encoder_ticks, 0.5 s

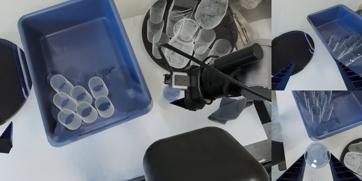R joints 75 -123 -95 -137 -115 45 -106, 291 -97 248, 16 58 -80, 97 -26 1, 52. L joints 47 66 59 -123 108 50 117, 339 422 268, 77 -29 -58, -36 -93 -2, 103. Camera 130 58 1013, 25 -7 -97, -26 -97 0
2897,643,972,489,737,2563,843,52,2579,2797,2724,648,3278,2616,3384,103

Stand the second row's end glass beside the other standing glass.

2985,785,1038,397,752,2504,702,41,2579,2797,2724,648,3278,2616,3384,103
